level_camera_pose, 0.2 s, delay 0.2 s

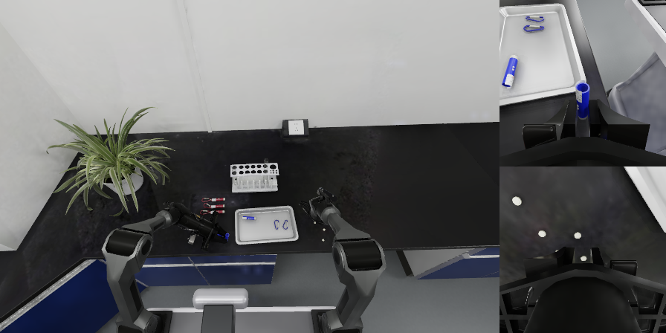R 257 881 438, 17 95 27, -77 -5 64, 19. L -129 876 351, 74 65 -16, -17 -5 -98, 12. Camera 921, -2 77 63, 100 3 0
R564720359517595527423495564019 L468719338574565484483495402012

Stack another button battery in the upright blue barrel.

R564725358517596522423498564020 L468719338574565484483495402000
